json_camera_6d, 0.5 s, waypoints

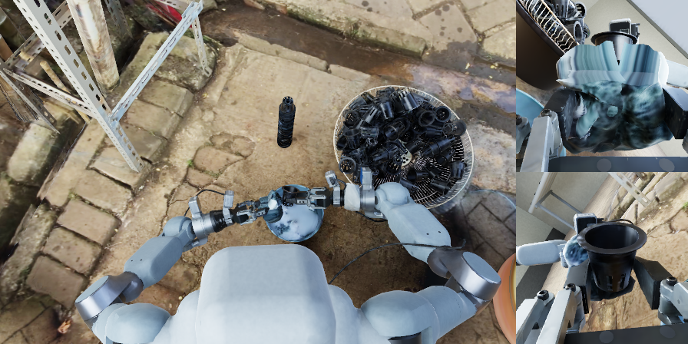R 98 78 1338, -99 1 17, 16 -31 94, 39. L 43 98 1343, 96 -29 -4, 4 28 -96, 64. Camera 1545, -2 -36 -93
{"right": {"position": [0.098, 0.078, 1.338], "rotation": [-0.062, -0.949, -0.308, 0.158, -0.314, 0.936], "gripper": 0.039}, "left": {"position": [0.043, 0.098, 1.343], "rotation": [-0.288, -0.915, -0.282, 0.041, 0.282, -0.958], "gripper": 0.064}}

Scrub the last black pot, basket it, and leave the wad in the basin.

{"right": {"position": [0.099, 0.077, 1.338], "rotation": [-0.062, -0.949, -0.308, 0.158, -0.314, 0.936], "gripper": 0.000}, "left": {"position": [0.057, 0.096, 1.343], "rotation": [-0.286, -0.918, -0.274, 0.042, 0.274, -0.961], "gripper": 0.053}}
